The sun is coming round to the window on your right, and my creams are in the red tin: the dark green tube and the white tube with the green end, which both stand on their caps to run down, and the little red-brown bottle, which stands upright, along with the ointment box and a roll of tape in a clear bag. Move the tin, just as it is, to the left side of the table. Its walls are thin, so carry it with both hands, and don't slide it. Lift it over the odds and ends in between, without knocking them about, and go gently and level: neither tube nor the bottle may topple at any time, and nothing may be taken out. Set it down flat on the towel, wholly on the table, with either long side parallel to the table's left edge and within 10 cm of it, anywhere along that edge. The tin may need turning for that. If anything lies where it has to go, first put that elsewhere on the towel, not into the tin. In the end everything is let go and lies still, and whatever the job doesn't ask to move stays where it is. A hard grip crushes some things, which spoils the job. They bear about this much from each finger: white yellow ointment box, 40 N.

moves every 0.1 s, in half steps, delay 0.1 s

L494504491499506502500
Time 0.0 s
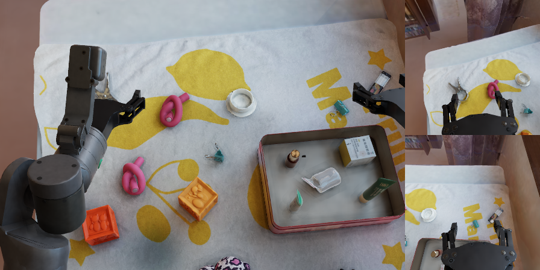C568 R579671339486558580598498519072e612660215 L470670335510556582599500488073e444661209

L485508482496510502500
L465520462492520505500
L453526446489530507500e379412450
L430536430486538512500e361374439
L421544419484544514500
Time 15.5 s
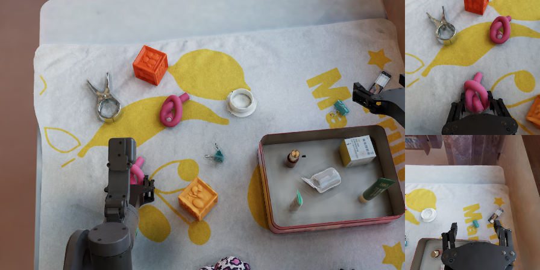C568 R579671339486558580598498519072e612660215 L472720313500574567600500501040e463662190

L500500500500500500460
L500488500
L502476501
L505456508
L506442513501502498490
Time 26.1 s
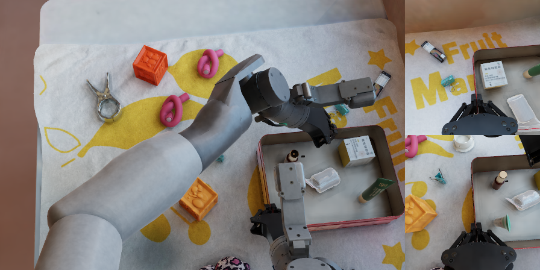C568 R537711296494577563600500509003e600660200 L571711333566575507510500401003e474637273

R502476501 L502478501
R498466503502500501499 L497466505
R495458504502498501499 L493458508500498500498
R492452505502494501499 L486450512500494500498
R491448506502494501499 L482448515501492498498
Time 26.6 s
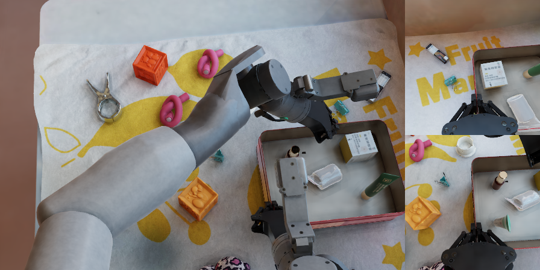C568 R537704296493577563599500512003e599660200 L570704334566575507512499401003e471636274

R486450508500490500499e482504503 L471448520501490498498
R482452510502488501499 L464450525503488499498
R478462510502484501499 L455458529503484499498
R475470510502480501499 L447468529503480499498
R470482507502476501499 L434480528500476500498
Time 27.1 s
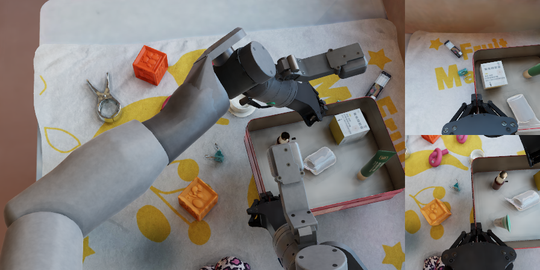C568 R532694297486577562597499523003e598661202 L561694339565575515524499403003e461635273

R469488505502474501499 L430486527501474498498
R467494501500470500499 L421492522501472498498
R466496498500468500499e549498570 L416496519501470498498
R465498495501466498499e559492580 L408496512501466498498
R464498494504466498499 L406496508501464498498
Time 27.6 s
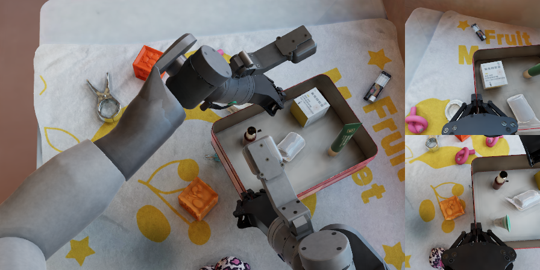C568 R523692297468578554587501550003e606661216 L538692345557575533551500414003e448641263

R461498491503464499499 L400498500501464498498
R462498486500462500499e547476585 L396498493501464498498e450522437
R461498483500462500499e547470592 L395498483500464500498e453520431
R461498483503462499499 L398494480502464501498
R461498479503464499499 L401496470501466498498
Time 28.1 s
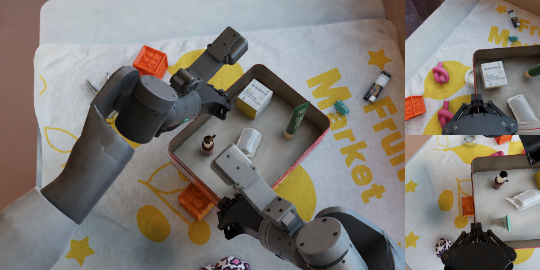C568 R513692292453577542568501574003e616656234 L514692344544575549574500433003e437647249

R461500476503466499499 L402498464501466498498
R459500475503466499499e514460585 L401498459501466498498
R459498475501466498499e509454590 L402498457501466498498e468502417
R460498481501466498499 L406498455501468498498e464492420
R458498481502468501499 L406496455501470498498
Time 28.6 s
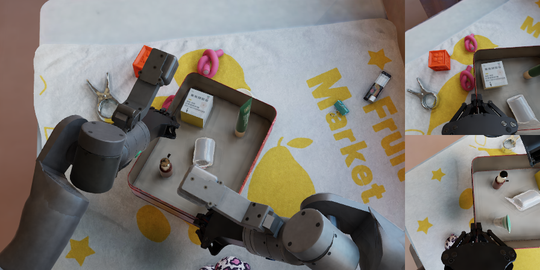C568 R503692285442577526542501591003e619648252 L488692334527575561591500459003e430651227

R456498480502470501499 L411496453501470498498
R457498483503472499499 L414498453501472498498
R455498485503472499499e470464564 L418498455501474498498e472472431
R454498486502474501499e466460564 L421498457500474500498e469466439
R458498493503476499499 L428498461502478501498
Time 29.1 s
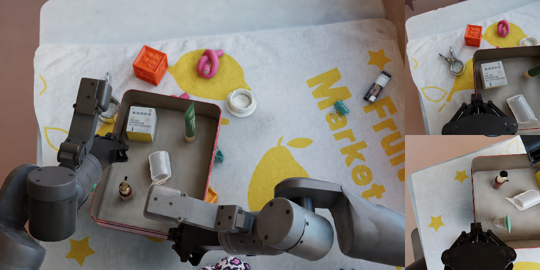C568 R491692278437577509514501599003e613640267 L462692322509575566599500487003e424647207

R459498494503478499499 L433498464501480498498
R460498497500482500499 L440498468501482498498
R462498500502484501499 L446498474501484498498
R466498503502486501499 L454498479501486498498
R469498505502488501499 L459498482501486498498
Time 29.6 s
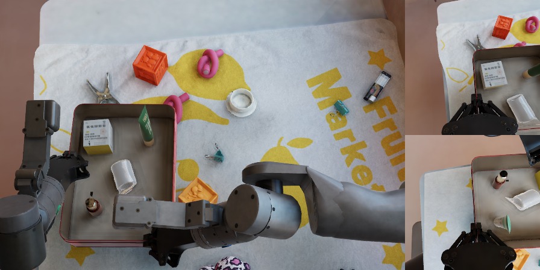C568 R482692276436577498498501600003e604634276 L446692314498575567600500503003e421641196

R473500507502490501499e470476526 L466500486501490498498
R477502507503492499499e472476523 L471502490501492498498
R482508510501494498499 L479508492501494498498
R486516508500494500499 L485514493501494498498
R490526508 L492524498
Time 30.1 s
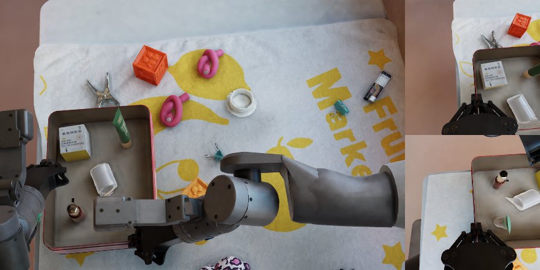C568 R476693276437577493490501599003e598631280 L438693311492574566599501511003e422640192

R493532508 L498530499
R497538505 L501540498
R498542503 L504544498
R500544504 L505546499
R499544506 L505544499
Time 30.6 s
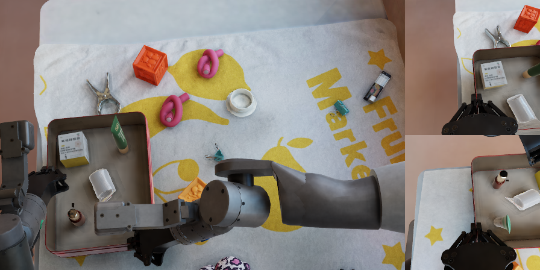C568 R476702276437577493489500599003e596633280 L437701311492574567599501511003e422640191

R499540506 L507540500
R500536507 L507536500
R500528507 L506528501
R500522507 L506522501
R500514507 L506514501
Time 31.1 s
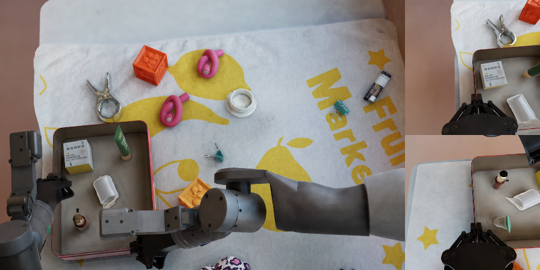C568 R475711276437577492489501599003e594635278 L437710311492574567599501511003e423641192

R500508507 L506508501
R501506505 L507506500
R501504505 L507504500
R501504505 L508504498
R501504503 L508504498
R502504504 L508504498
R501504505 L508504498
R500502504 L508504498
R501502503 L507504500
R501502503501500498514 L504500500498500499509
R501500503 L503498499
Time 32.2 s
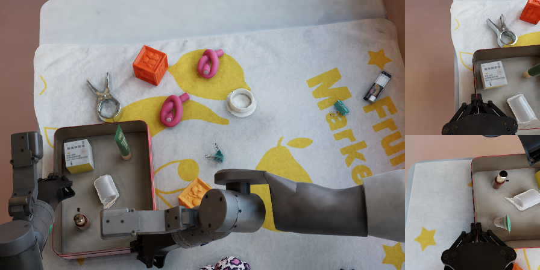C568 R475711277437577493489500599003e594635278 L437711312492574567599501511003e423642192

R499500502500500500506 L502498501501500498514
R499498502 L499496502501500498507
R499498502502500501504 L499496502500500500508
R499498502 L499496502
R500492500 L499488502
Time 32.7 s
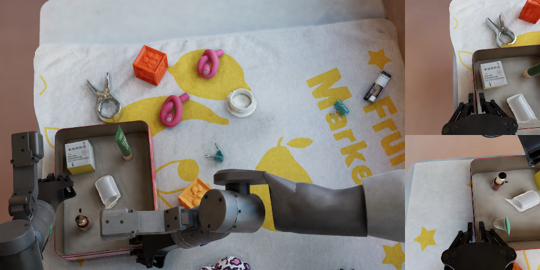C568 R475711277437577493489500599015e594635278 L437711311493575566599500511013e423642192

R502486501 L499480502
R501470503 L496460502502500501505
R500456504 L495444501500500500505
R498444499 L490428501502500501517
R500438496 L486420503502500501515
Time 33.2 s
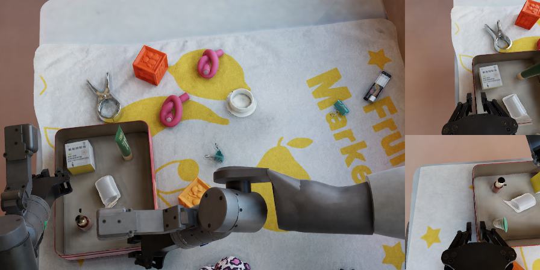C568 R475703275437577493489500599017e595634279 L437701311493575566599499512024e422640191

R499438490500500500519 L483426501502500501525
R499438486500500500519 L479432504503500502518
R499446483501500503527 L484456500501500503517
R500452481501500503517 L487470502501500503509
R501468487500500500515 L495486501500500500505
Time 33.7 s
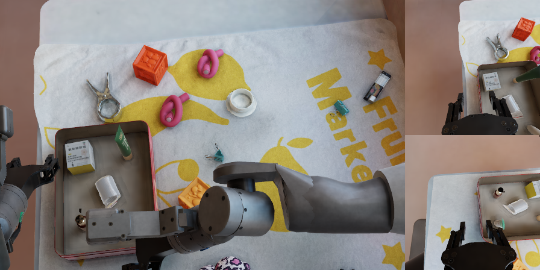C568 R476690271437577493489500599049e597632280 L434687311493575566599500511054e421638190

R498478492500500500507 L496492502
R498490499
R498494499 L497496501
L499496502
hold
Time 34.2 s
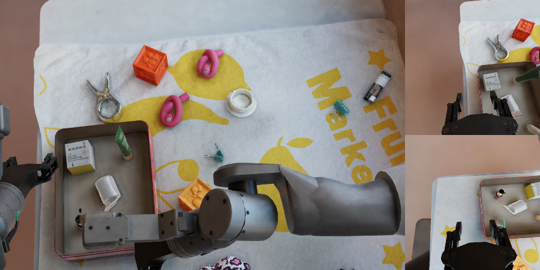C568 R476687270437577493489500599055e597632280 L434687311493575566599499512055e421638191

hold
hold
hold
hold
hold
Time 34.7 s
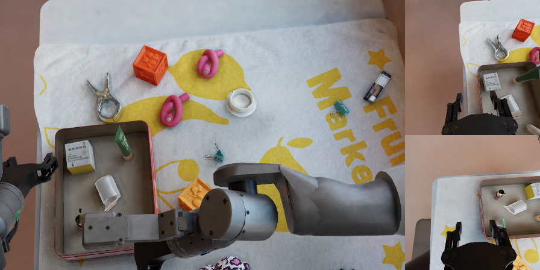C568 R476687270437577493489500599055e597632280 L434687311493575566599499512055e421638191

hold
hold
hold
hold
hold
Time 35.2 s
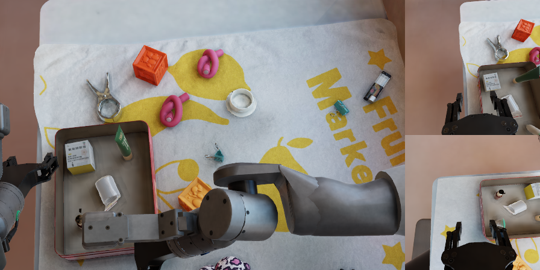C568 R476687270437577493489500599055e597632280 L434687311493574566599499512055e421638191

hold
hold
hold
hold
hold
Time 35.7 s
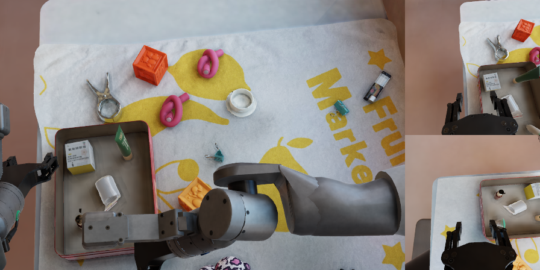C568 R476687270437577493489500599055e597632280 L434687311493574566599500512055e421638191

done
